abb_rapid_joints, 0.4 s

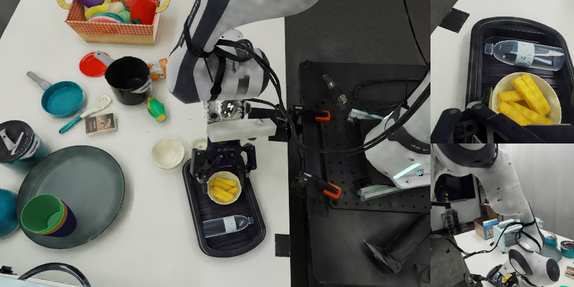R joints 4 25 -8 -141 73 126 -2, 391 119 49, -6 74 -67, 93 28 23, 88. Camera 394 343 741, 3 -44 -90, -100 -7 0
MoveAbsJ [4.4,25.2,-8.2,-140.9,73.4,126.2,-2.3], vmax, fine, tool0;
g_MoveTo 88.0;

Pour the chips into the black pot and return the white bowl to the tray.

MoveAbsJ [5.9,27.1,-8.4,-139.5,73.8,128.3,16.3], vmax, fine, tool0;
